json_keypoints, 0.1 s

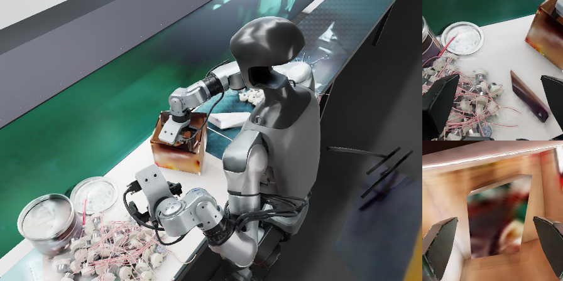R 288 39 57, -3 16 -99, 98 21 0, 74. L 155 285 193, 78 -27 -57, -32 -95 1, 82. Camera -207 530 833, 40 -54 -74, -80 -60 0
{"right": {"points": [292.0, 20.4, 175.3, 242.2, 29.7, 56.8, 334.4, 49.3, 57.1]}, "left": {"points": [61.5, 317.6, 260.4, 138.3, 236.6, 193.2, 171.3, 332.9, 191.9]}}

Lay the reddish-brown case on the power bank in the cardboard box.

{"right": {"points": [292.5, 21.4, 190.5, 241.2, 31.6, 72.7, 333.6, 51.1, 71.9]}}
